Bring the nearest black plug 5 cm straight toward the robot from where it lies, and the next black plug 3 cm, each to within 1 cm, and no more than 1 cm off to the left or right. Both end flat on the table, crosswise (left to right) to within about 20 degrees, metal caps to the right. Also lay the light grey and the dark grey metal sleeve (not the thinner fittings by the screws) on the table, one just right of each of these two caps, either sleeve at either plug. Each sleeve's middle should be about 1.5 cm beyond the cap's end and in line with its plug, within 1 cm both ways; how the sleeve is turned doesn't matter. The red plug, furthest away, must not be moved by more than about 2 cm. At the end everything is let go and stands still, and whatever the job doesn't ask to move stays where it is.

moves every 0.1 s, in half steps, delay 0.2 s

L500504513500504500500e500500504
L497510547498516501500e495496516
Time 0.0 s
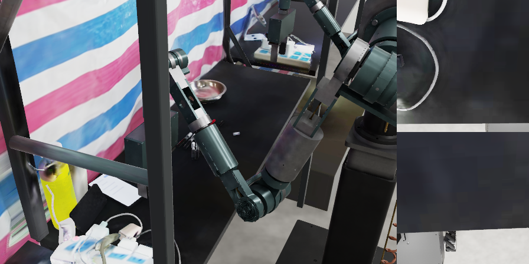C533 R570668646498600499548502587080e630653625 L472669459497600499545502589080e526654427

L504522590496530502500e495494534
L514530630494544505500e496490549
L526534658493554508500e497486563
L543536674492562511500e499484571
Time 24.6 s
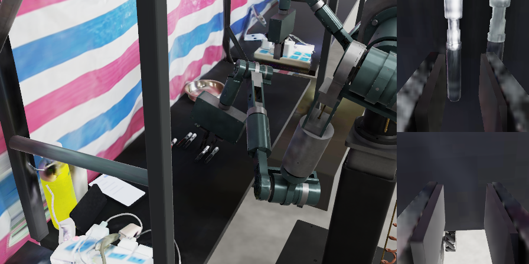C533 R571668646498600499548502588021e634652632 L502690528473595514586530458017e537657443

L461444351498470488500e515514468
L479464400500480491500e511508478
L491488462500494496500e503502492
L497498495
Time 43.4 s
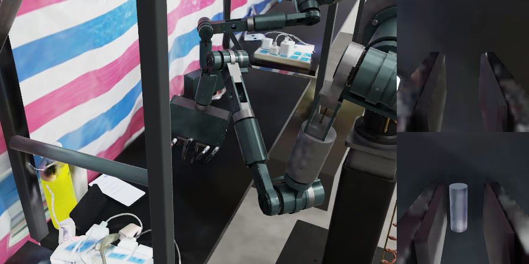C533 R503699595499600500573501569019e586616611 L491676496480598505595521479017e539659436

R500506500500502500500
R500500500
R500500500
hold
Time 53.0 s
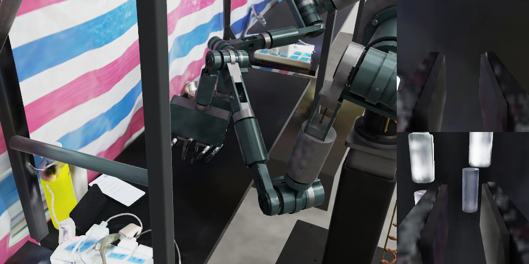C533 R510695546488599498412490546016e587621599 L491676496480598505595521479017e539659436

R505432518
R504432521
R505432522
R503432523
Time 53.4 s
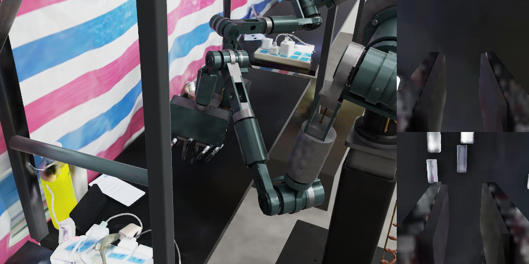C533 R511680549488599498412490546016e586617604 L491676496480598505595521479017e539659436

R500462513
R497490504
hold
hold
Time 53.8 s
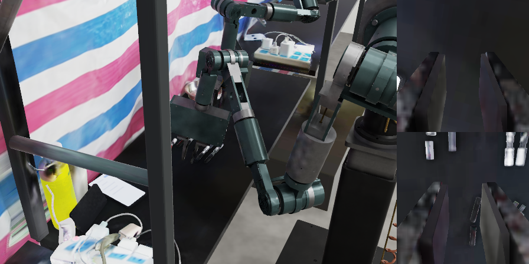C533 R512668553487599498412489546016e584613608 L491676496480598505595521479017e539659436

hold
hold
hold
hold
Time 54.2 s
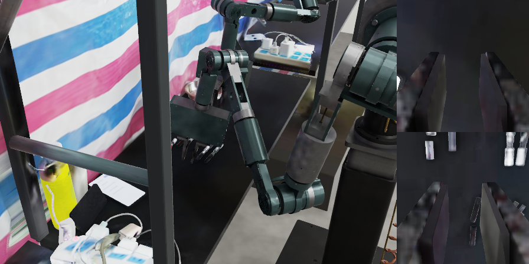C533 R512668553487599498412489546016e584613608 L491676496480598505595521479017e539659436

hold
hold
hold
hold
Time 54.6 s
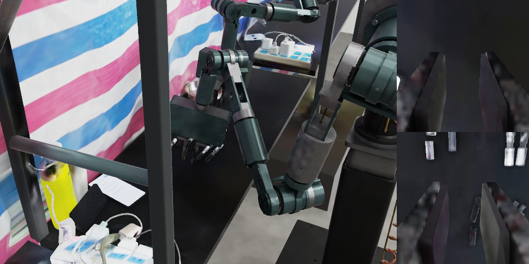C533 R512668553487599498412489546016e584613608 L491676496480598505595521479017e539659436

hold
hold
hold
hold
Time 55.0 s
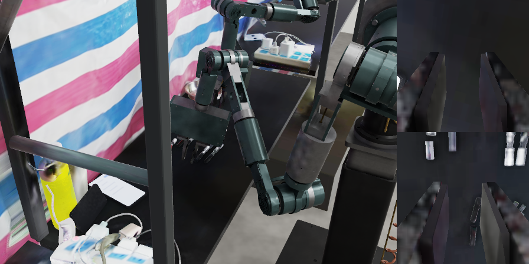C533 R512668553487599498412489546016e584613608 L491676496480598505595521479017e539659436

done
